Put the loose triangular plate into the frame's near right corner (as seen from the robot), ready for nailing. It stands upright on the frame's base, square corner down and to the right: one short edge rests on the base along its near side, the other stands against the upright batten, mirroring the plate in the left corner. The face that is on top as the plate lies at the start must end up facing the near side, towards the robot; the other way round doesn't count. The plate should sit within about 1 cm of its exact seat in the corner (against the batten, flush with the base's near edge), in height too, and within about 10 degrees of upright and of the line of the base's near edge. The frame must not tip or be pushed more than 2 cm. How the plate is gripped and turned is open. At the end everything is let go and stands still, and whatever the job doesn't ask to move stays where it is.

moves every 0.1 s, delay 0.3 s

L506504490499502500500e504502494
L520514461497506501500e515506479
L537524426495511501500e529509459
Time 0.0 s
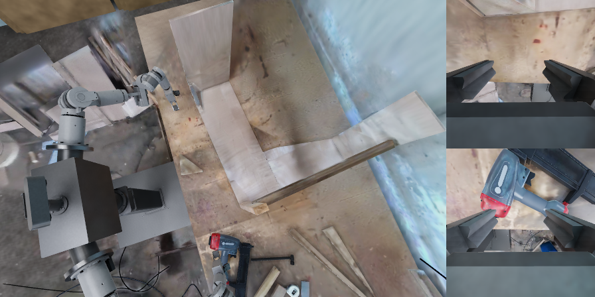C577 R498815166500600503531503405075e471780120 L426812392501600502534501406076e380781405

L546529396495516501500e538508440
L547528374497520499500e542504426
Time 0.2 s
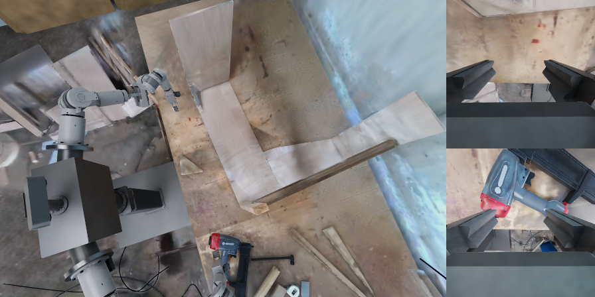C577 R498815166500600503531503405075e471780120 L430815386500600501530501405076e384782400

L541522364499522497500e539498419
L531514367501522495500e532492419
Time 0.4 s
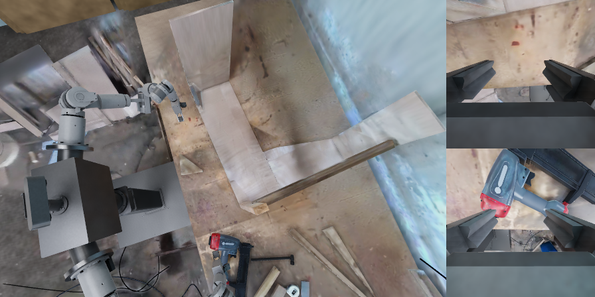C577 R498815166500600503531503405075e471780120 L440821364499600497519497402076e391784388

L521507381501520493500e522489426
L512502406501516493500e513489442
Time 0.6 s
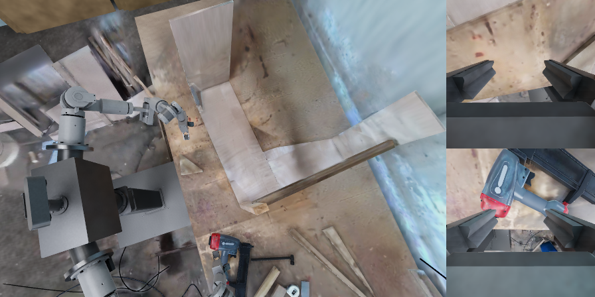C577 R498815166500600503531503405075e471780120 L450826335500600497502497400076e400783371

L504501442501510495500e506492464
L501500477500504498500e502497487
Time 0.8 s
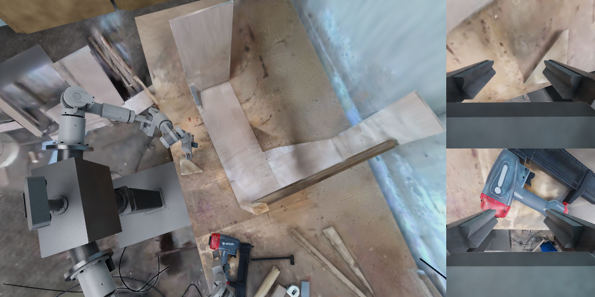C577 R498815166500600503531503405075e471780120 L455828309505600497486498401076e405781356

L499501495
L498501498
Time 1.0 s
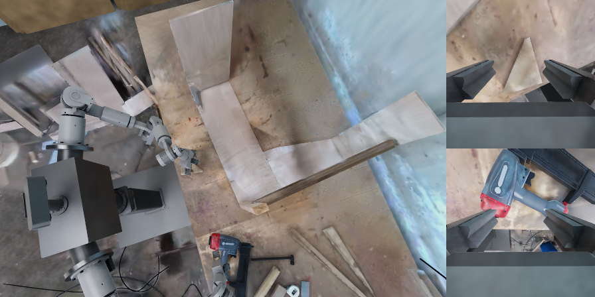C577 R498815166500600503531503405075e471780120 L456828295510600498477500403076e407779347

L498501498
L499501498
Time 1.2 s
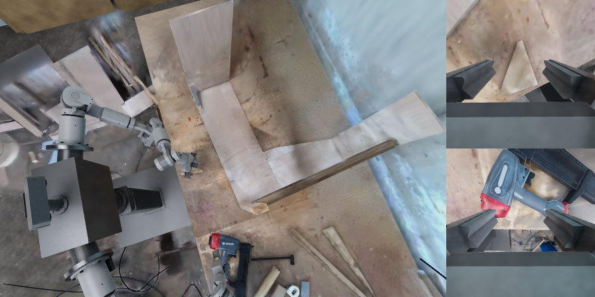C577 R498815166500600503531503405075e471780120 L456828294510600498477501403076e407779345

L499501498
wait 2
L502515498e496504501
L506547496e488513503
L507569497e481519504
L503558500500501500500e484515503
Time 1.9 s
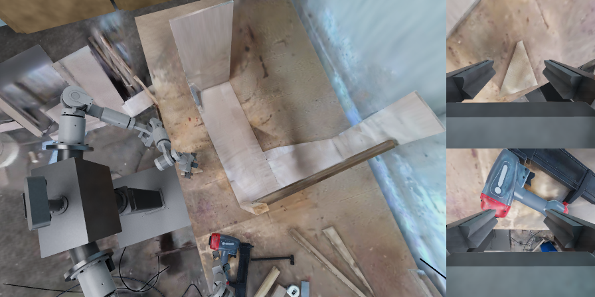C577 R498815166499600503531503405075e471780120 L457830293510599497477500403076e406780346

L500525501e493507502
L500505501
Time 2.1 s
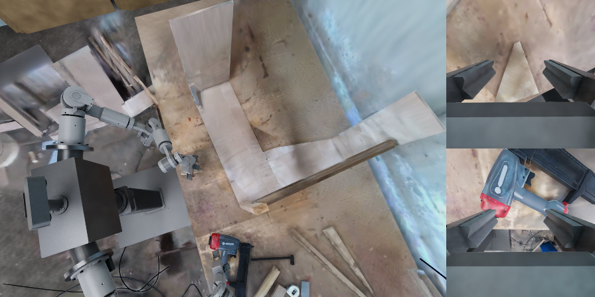C577 R498815166499600503531503405075e471780120 L459844292510599497477500403076e403783347

hold
hold
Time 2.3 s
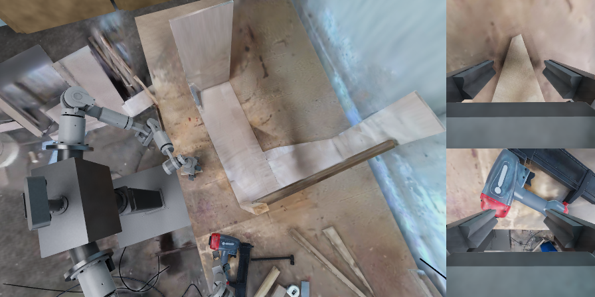C577 R498815166499600503531503405075e471780120 L458852293509600498476500403076e401785347

hold
L500500500500500500460
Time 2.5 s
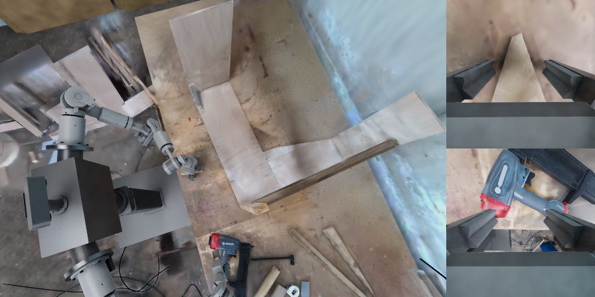C577 R498815166499600503531503405075e471780120 L458852293510600498476500403076e401786347

L500500500500500500460
L500500500500500500460
L500500500500500500460
L500500500500500500460
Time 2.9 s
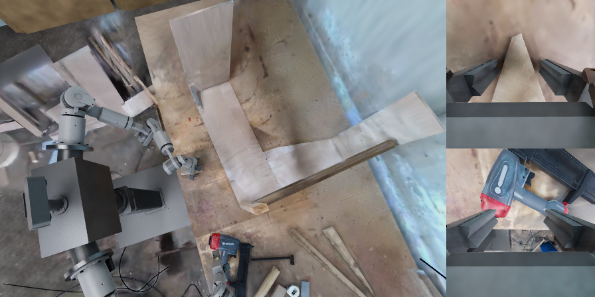C577 R498815166499600503531503405075e471780120 L459851293510600498476500403053e401786347

L500500499500500500460
L500495500
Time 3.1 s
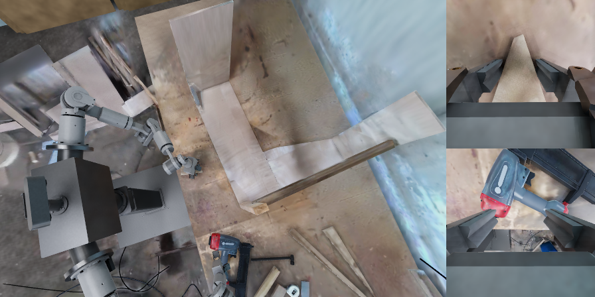C577 R498815166499600503531503405075e471780120 L459851293510600498476500403053e401786347

L500489500
L500487500
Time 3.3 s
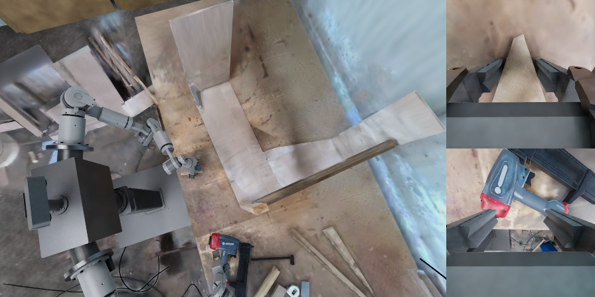C577 R498815166499600503531503405075e471780120 L459851293510600498476500403053e401785347

L500487500e511489507
L500493500e509491507
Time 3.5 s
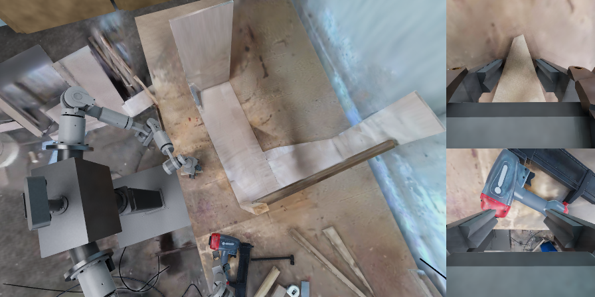C577 R498815166499600503531503405075e471780120 L459849293510599498476500403053e401785347

L501498501
hold
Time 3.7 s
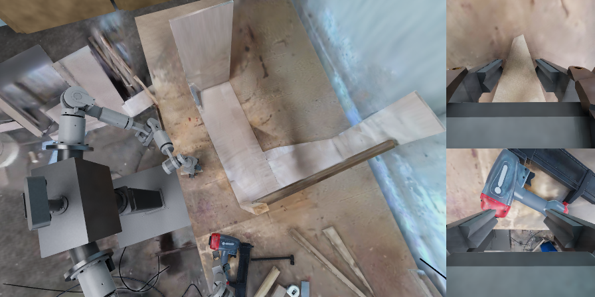C577 R498815166499600503531503405075e471780120 L459847293510600498476500403053e403784348

hold
L501502492e504496495
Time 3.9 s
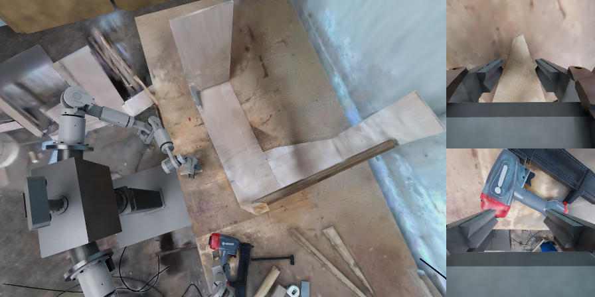C577 R498815166499600503531503405075e471780120 L459846293510600498476500403053e404782349

L504506473500502502490e513486484
L510509456500502502490e521473472
L516509450e523466466
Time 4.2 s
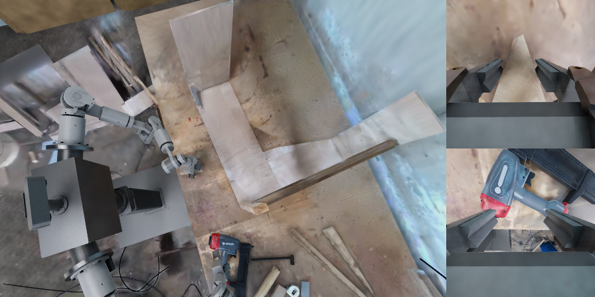C577 R498815166499600503531503405075e471780120 L459846293510599498476501403053e405781348

L520507455500498499490e521464464
L523502467500496498490e516467469
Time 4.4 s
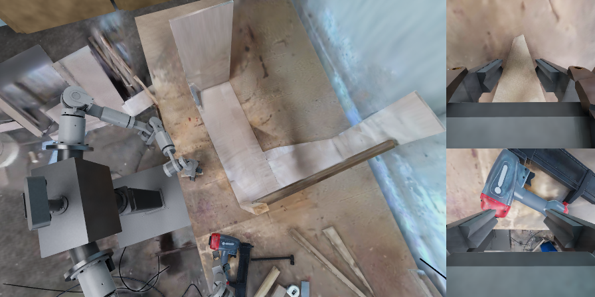C577 R498815166499600503531503405075e471780120 L461849284508600498475500403053e409776343

L518500481500497498490e509479479
L509498493e503492492
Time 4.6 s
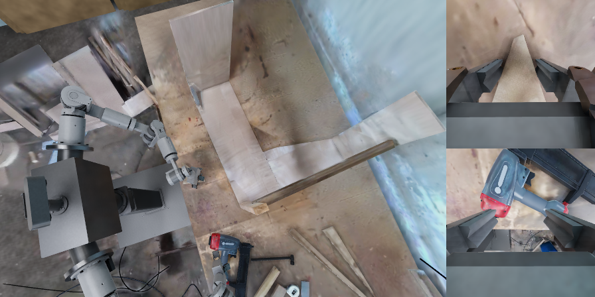C577 R498815166499600503531503405075e471780120 L465851274508600498476500403053e413769336

L501499498
hold
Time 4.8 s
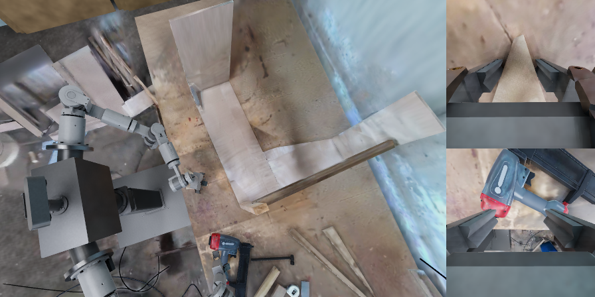C577 R498815166499600503531503405075e471780120 L470851270510599498479501402053e415765332

hold
hold
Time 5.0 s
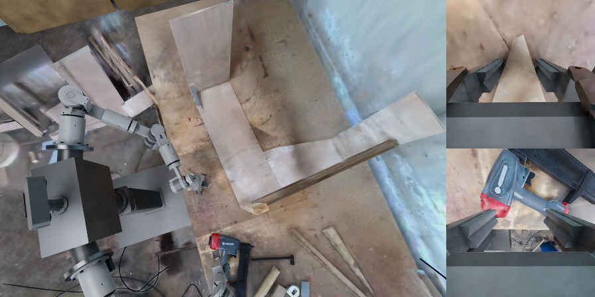C577 R498815166499600503531503405075e471780120 L470851269510599499479501402053e416763331

L500500500500499500522
L500499500500500500522
L500499500500500500520
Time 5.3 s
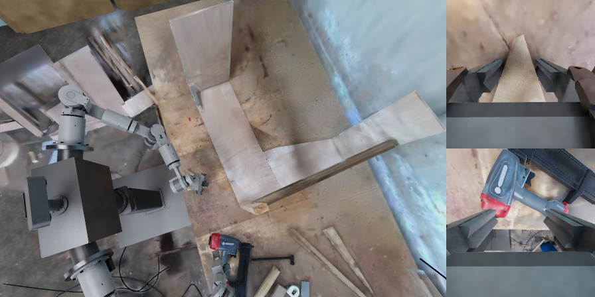C577 R498815166499600503531503405075e471780120 L470851269510599499479501402053e416763331

L500500500500500500508e503496502
Le503496502
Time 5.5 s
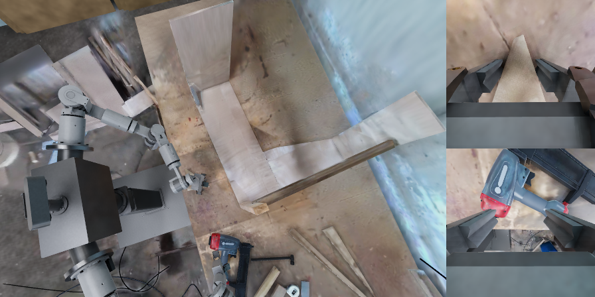C577 R498815166499600503531503405075e471780120 L470851269510599499480501402065e416763331

hold
hold
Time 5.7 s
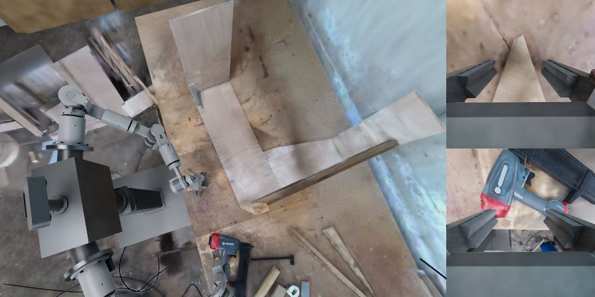C577 R498815166499600503531503405075e471780120 L469851269510599499479501402073e416763331

hold
L499496502500499501500e502498503
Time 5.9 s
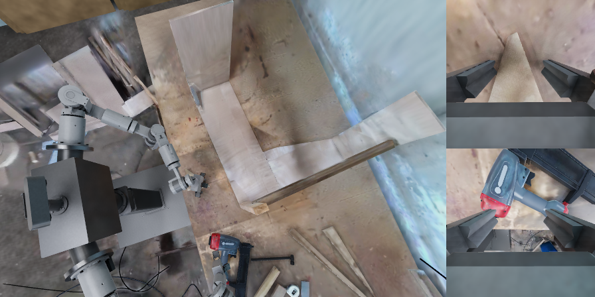C577 R498815166499600503531503405075e471780120 L469851268510599498479500402073e416763330

L495485508499499503500e505496512
L491469516498499504500e509494524
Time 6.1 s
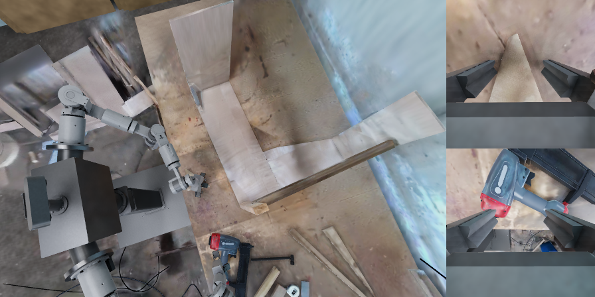C577 R498815166499600503531503405075e471780120 L469851268510599498478500402073e416763331

L489454525498498504500e511492532
L488441536498499504500e511489539
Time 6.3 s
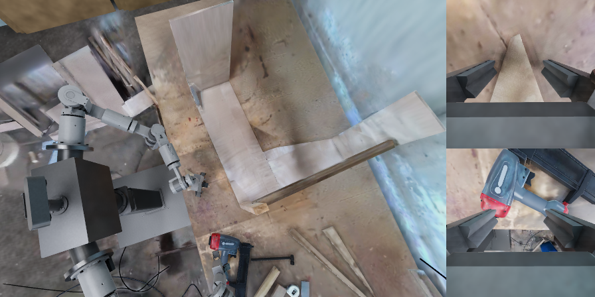C577 R498815166499600503531503405075e471780120 L468848269508600498479499402073e417762333

L487433545499500503500e511486543
L488430553500501500500e509484544
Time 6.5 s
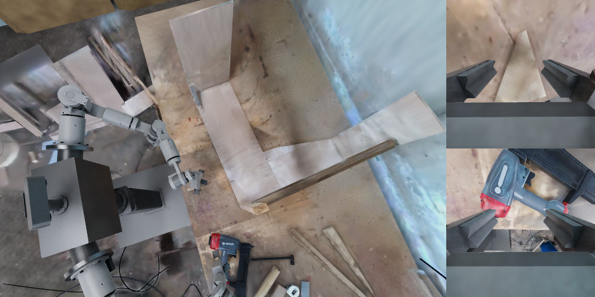C577 R498815166499600503531503405075e471780120 L466838274505600496481497402073e419760340

L488431557500502498500e506484544
L489438558502501496500e504484540
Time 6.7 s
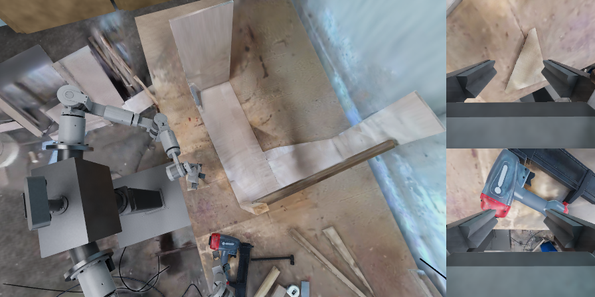C577 R498815166499600503531503405075e471780120 L463824284502600495481495402073e422758349

L490448554503501495500e502486534
L492462544502501495500e500490527
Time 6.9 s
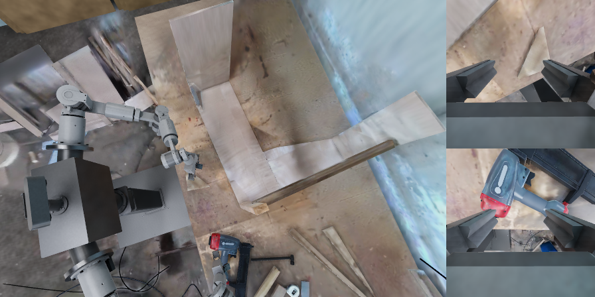C577 R498815166499600503531503405075e471780120 L460808296504600495480496402073e423754358

L495478527502500497500e499494516
L498493510e500497505
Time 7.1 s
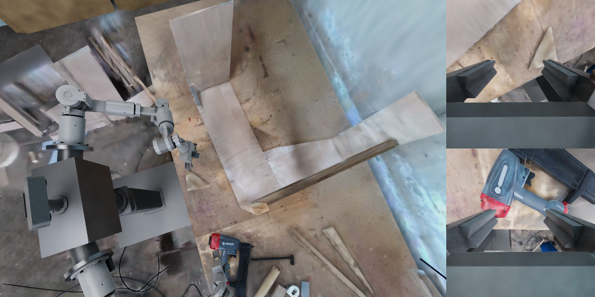C577 R498815166499600503531503405075e471780120 L458797308508600497479498402073e423752365

hold
hold
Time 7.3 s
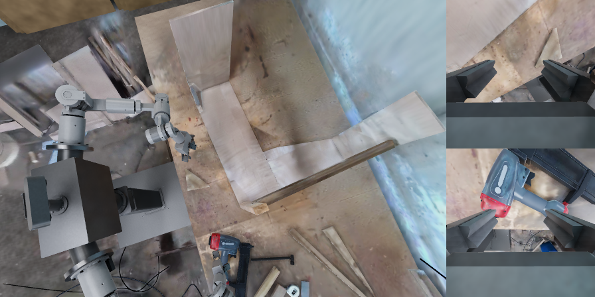C577 R498815166499600503531503405075e471780120 L457791315511599498479500402073e423750369

hold
hold
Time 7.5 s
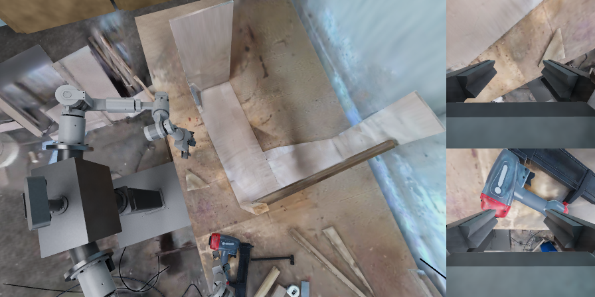C577 R498815166499600503531503405075e471780120 L457791316511599499480501402073e423750370

R501502506501501500500e500502505
R502507522502505502500e501506517
R502512544504509504500e501510535
R501516564505512505500e500513551
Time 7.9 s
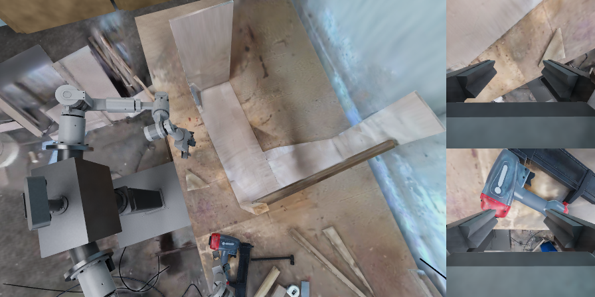C577 R498815166500600504530504405075e471780121 L457791316510599499480501402073e423750370

R498519580504515506500e497512564
R491520592502515506500e494509575
